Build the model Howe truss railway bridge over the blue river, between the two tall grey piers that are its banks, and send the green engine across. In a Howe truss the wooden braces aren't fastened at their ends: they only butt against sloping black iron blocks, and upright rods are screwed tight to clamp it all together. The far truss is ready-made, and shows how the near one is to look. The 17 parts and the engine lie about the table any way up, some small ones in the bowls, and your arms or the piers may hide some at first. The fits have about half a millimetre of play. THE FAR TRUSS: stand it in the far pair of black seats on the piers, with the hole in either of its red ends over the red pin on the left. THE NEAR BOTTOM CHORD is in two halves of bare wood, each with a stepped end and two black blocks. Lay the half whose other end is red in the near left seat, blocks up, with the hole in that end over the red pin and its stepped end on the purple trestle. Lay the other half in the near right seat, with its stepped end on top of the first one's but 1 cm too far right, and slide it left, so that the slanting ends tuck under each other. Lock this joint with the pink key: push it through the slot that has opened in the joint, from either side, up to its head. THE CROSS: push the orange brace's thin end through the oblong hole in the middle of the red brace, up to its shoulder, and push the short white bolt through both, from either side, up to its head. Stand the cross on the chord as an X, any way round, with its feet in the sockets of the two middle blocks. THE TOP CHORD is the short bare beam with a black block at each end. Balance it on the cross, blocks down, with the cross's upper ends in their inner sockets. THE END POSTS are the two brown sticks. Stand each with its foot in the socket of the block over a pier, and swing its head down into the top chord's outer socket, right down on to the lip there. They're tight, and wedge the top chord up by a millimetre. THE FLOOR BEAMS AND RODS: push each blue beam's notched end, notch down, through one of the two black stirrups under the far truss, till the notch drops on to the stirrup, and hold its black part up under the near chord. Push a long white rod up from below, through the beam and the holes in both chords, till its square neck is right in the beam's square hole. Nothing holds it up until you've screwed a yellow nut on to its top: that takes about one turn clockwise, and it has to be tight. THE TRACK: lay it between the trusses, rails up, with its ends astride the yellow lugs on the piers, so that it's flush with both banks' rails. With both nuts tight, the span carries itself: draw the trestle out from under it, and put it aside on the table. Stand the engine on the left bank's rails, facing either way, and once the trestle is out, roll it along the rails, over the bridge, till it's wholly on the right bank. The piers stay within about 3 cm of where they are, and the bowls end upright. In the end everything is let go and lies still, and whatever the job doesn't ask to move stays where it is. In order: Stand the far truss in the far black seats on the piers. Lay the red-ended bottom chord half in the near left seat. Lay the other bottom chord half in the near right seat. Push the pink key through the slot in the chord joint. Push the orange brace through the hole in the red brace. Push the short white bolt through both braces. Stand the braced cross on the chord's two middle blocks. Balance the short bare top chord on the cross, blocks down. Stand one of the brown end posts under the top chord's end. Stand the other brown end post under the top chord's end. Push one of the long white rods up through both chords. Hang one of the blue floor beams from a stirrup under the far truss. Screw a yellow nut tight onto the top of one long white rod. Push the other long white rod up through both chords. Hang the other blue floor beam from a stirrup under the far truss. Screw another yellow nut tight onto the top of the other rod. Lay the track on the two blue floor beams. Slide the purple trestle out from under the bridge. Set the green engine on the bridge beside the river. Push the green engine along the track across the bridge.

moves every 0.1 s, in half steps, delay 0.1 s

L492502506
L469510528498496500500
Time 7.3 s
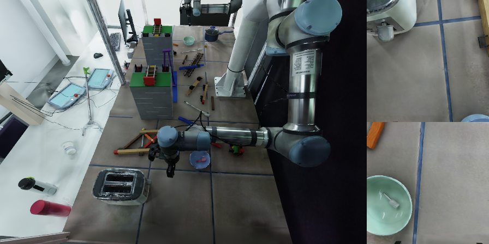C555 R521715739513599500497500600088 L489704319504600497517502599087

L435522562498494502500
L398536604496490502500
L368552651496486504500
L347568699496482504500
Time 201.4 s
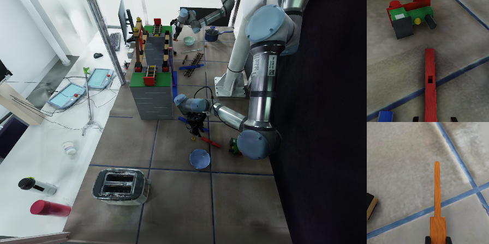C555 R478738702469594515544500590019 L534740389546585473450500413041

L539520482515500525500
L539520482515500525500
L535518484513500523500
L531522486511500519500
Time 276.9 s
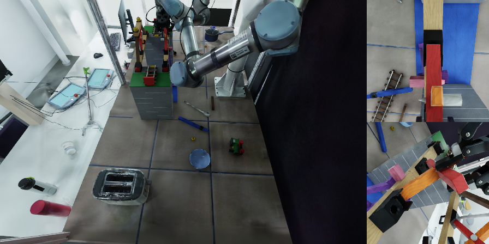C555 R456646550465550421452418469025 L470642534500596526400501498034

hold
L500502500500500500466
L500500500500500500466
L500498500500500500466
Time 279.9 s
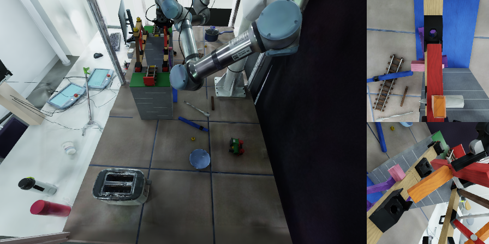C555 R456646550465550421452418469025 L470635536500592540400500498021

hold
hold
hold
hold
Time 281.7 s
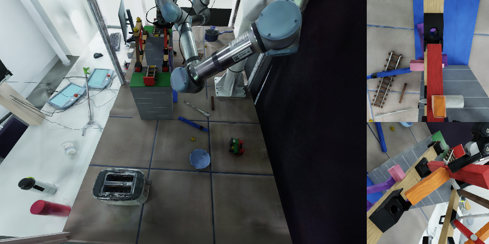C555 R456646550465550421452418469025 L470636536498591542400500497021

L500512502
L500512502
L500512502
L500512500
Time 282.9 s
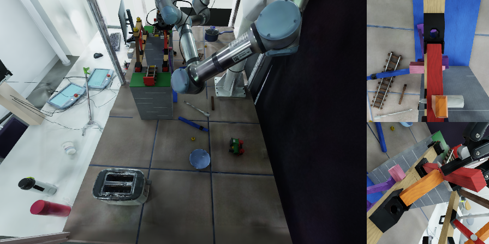C555 R456646550465550421452418469025 L470639536499591542400500497021

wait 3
L500500500
L500502500
L500504500
L500506500
L500508498
L498508498
L498508498
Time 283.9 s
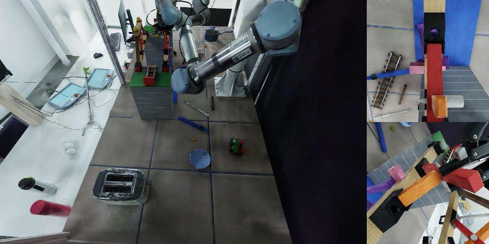C555 R456646550465550421452418469025 L470640537499591542400500497021

L500508498
L500510500
L500510500
L500508500
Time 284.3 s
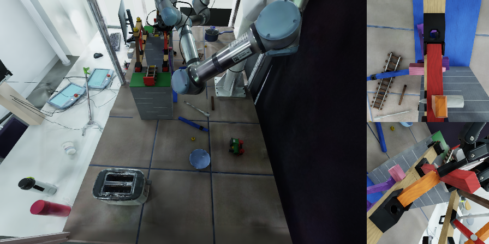C555 R456646550465550421452418469025 L470641536499591542400500497021

L500506500
L500504498
hold
hold
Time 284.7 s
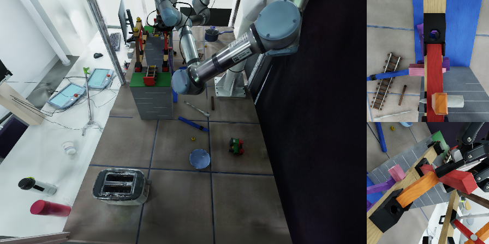C555 R456646550465550421452418469025 L470641536499591542400500497021

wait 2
L500500500500500500514
L500500500500500500513
L500500500500500500513
L500500500500500500513
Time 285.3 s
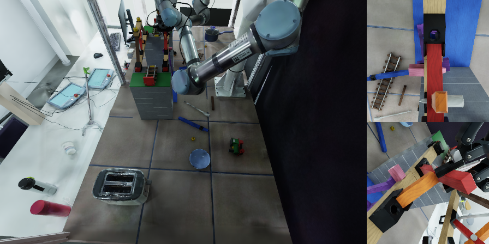C555 R456646550465550421452418469025 L470642536499591542400500497026

L500500500500500500508
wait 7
L500488496
L499478490
L499476490
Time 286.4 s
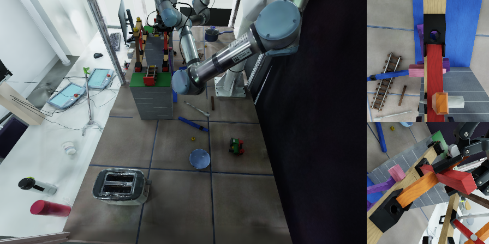C555 R456646550465550421452418469025 L470642536499591542400500497034

L499466486
L499462484
L499458482
L499464486
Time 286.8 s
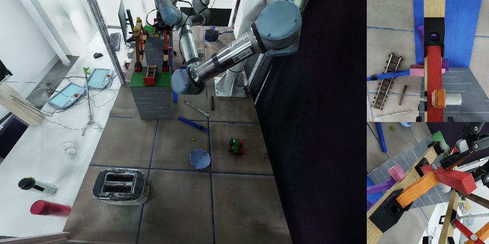C555 R456646550465550421452418469025 L470639535499591542400500497034

L499462484
L501460484
L501456482
L501462484
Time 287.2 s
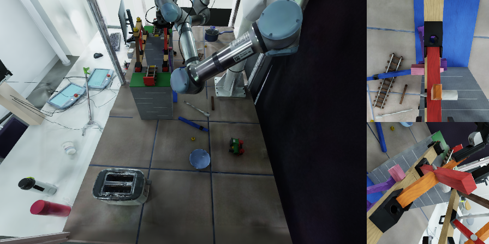C555 R456646550465550421452418469025 L470635533499591542400500497034

L499470488
L500480492
L500488496
L500492498
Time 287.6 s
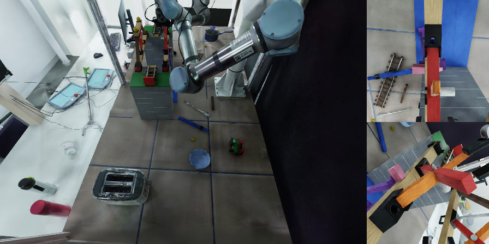C555 R456646550465550421452418469025 L470631531499591542400500497034

L500494500
L500494500
hold
hold
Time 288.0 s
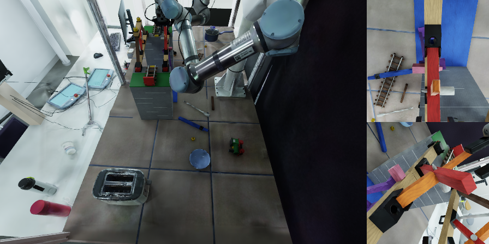C555 R456646550465550421452418469025 L470630531499591542400500497034

hold
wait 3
R497498510502502500500
R492490540506506498500
R487478585514514493500
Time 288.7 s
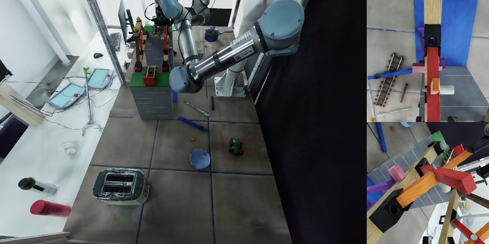C555 R455646550465550421452418469025 L470630531499591542400500497034

R486462639519522489500
R490446689525532485500
R503430728527540480500
R522420757529546476500
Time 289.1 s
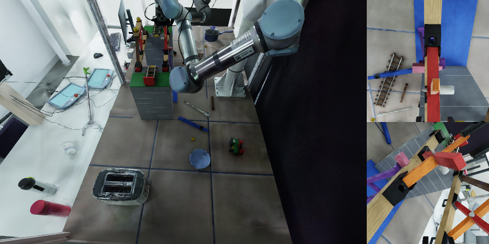C555 R454642565461557428446422468025 L470630531499591542400500497034

R525436703521536481500
R545432708519538477500
R563430703515540475500
R579428706511542473500
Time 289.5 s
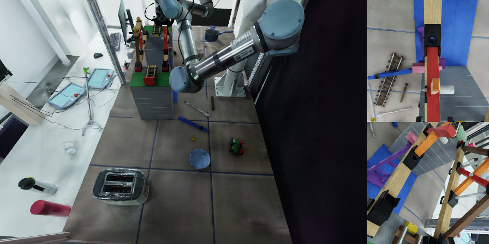C555 R457632595455568443433432471025 L470630531499591542400500497034

R591430693509542475500
R589438665505538478500
R575454622503530484500
R552470579501520488500
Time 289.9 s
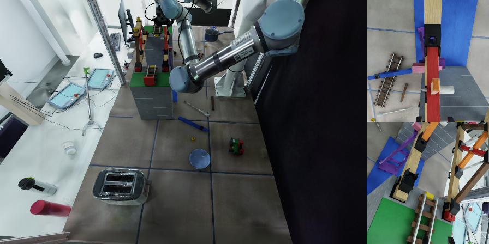C555 R466625615453574452424439480025 L470630531499591542400500497034

R531482546500512494500
R517490525500506496500
R509496512
R504498506
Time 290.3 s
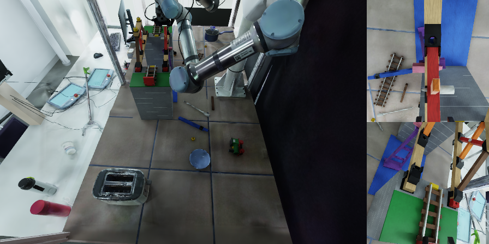C555 R470622622453576455420442485025 L470630531499591542400500497034

hold
hold
hold
R494510504
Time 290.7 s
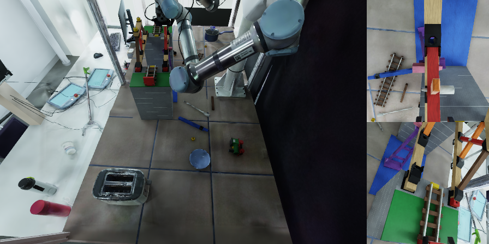C555 R471622623453576456420442485025 L470630531499591542400500497034

R475536513506498498500
R450578531514494495500
R423634550524490491500
R404690571533486486500
R395746594541482482500
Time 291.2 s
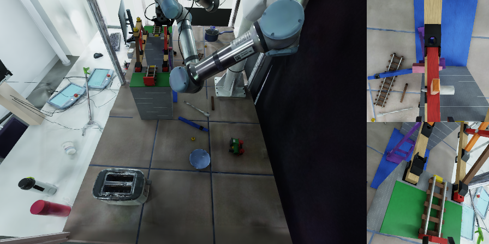C555 R466630626455579458419444481025 L470630531499591542400500497034

R418706579535484484500
R425740592539480480500
R440770607543474476500
R457720589535478478500
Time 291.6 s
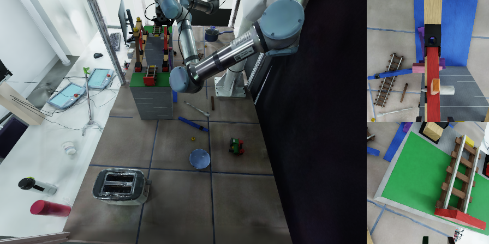C555 R455656636464588469418454467025 L470630531499591542400500497034

R472752606539474474500
R484688579529480480500
R497720596533474474500
R514742611536470470500
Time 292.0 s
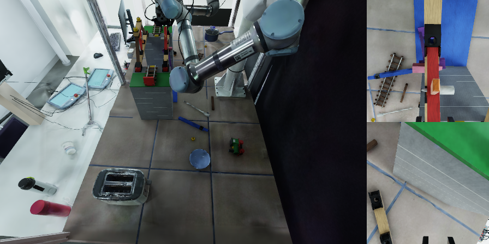C555 R450687649476595481418470451025 L470630531499591542400500497034

R517698591529474474500
R530708601531472472500
R540696600529472472500
R545682596527474473500
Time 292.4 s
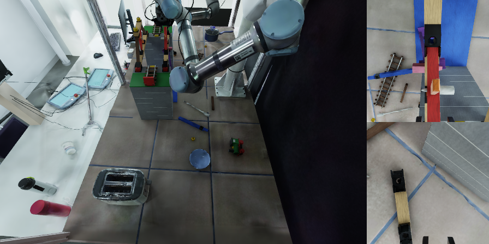C555 R452712661489599491422486439025 L470630531499591542400500497034

R540648578521478477500
R531600554515484483500
R520562531509490489500
R511534515506494496500
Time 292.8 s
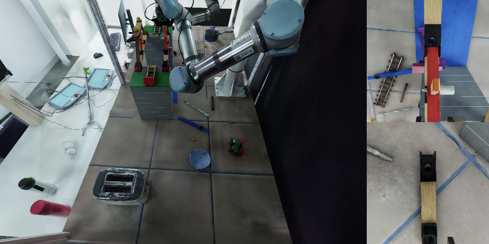C555 R456727670498600499426497432025 L470630531499591542400500497034

R506518508
R502510504
R502506500
R500506500
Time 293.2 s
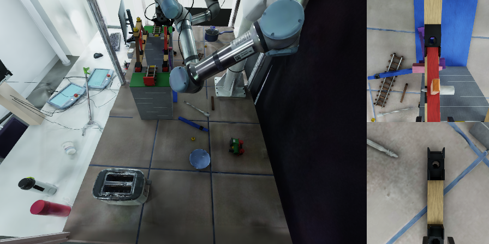C555 R457730671499600500428500431025 L470630531499591542400500497034

hold
hold
hold
hold
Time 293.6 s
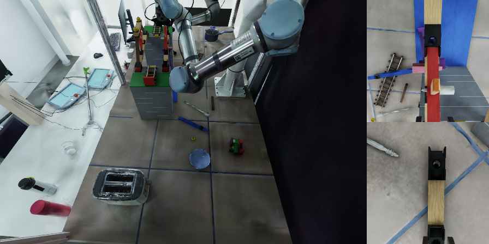C555 R457730671499600501428500431025 L470630531499591542400500497034

hold
hold
R502508496498502500526
R504520494498500500526
R506532492498500500526
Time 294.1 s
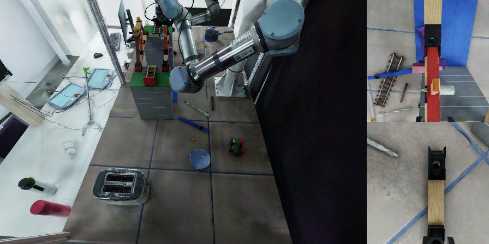C555 R457731671499600501428500431025 L470630531499591542400500497034

R508534492500500498526
R510540493500500498517
R510542493
R510544493
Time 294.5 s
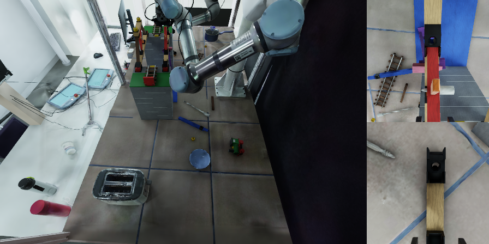C555 R458735670499600500428500431051 L470630531499591542400500497034

R510546491
R510548491
R510540493
R508542496
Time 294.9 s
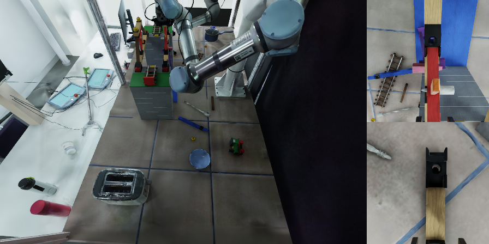C555 R459740669500600500428500431051 L470630531499591542400500497034

R506542498
R506546498
R504540500
R502542498
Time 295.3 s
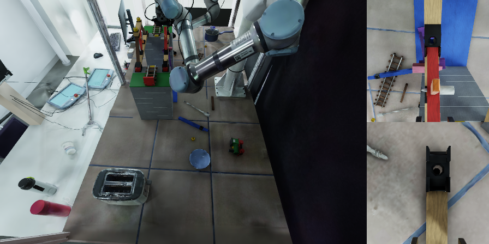C555 R460745669500600500428500431051 L470630531499591542400500497034

R500542498
R500534498
R500530500
R500528500
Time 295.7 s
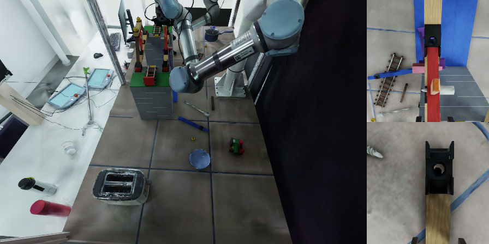C555 R460750668500600500428500431051 L470630531499591542400500497034

R500520500
R500514500
R500508500
hold
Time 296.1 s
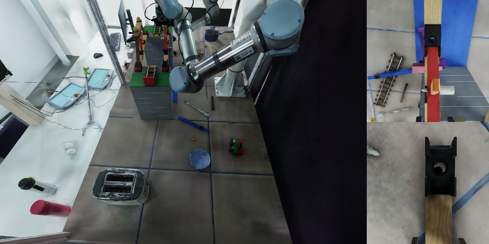C555 R460752668500600500428500431051 L470630531499591542400500497034

hold
hold
R500498500500500500460
R500498500500500500460
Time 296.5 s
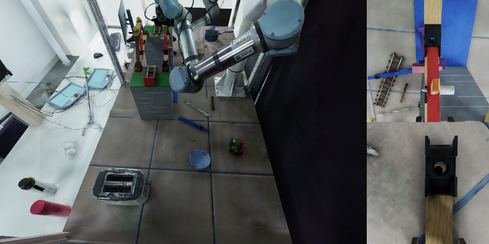C555 R460753668500600500428500431051 L470630531499591542400500497034

R500498500500500500460
hold
R500498500500500500460
R500498500500500500469
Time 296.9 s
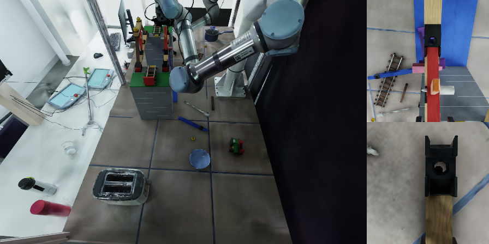C555 R460753668500600500428500431031 L470630531499591542400500497034

R500498500500500500469
R500500500500500500469
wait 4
R498488500
R500476500
R500476500
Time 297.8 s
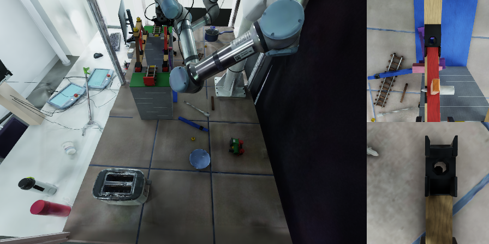C555 R460752668500600500428500431031 L470630531499591542400500497034

R500468500
R500464500
R500458500
R500454500
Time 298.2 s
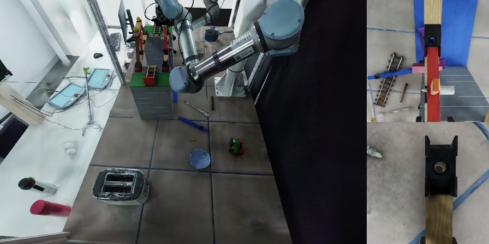C555 R460749668500600500428500431031 L470630531499591542400500497034

R500458500
R500458500
R500456500
R500454500
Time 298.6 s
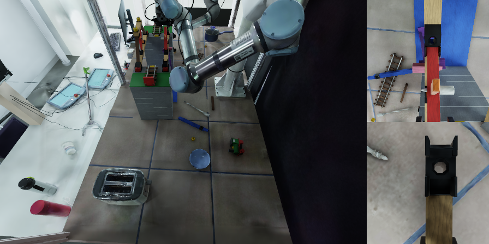C555 R460743668500600500428500431031 L470630531499591542400500497034

R500456500
R500466500
R500478500
R500486500
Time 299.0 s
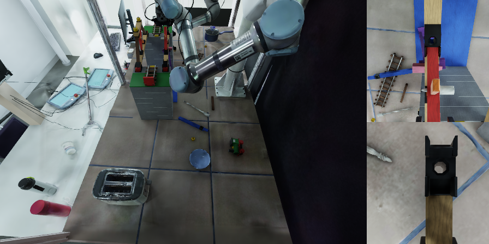C555 R460739668500600500428500431031 L470630531499591542400500497034

R500494500
hold
hold
hold
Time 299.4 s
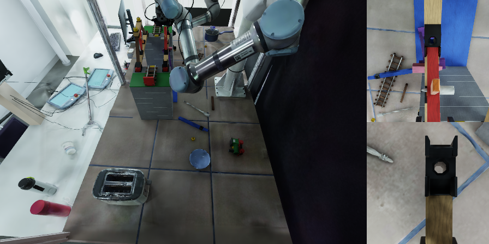C555 R460738668500600500428500431031 L470630531499591542400500497034

R502500500500498502490
R508502498498492506490
R516506495499482512490
R526508491497472520490
R539508484498460528490
R551502477496450536490
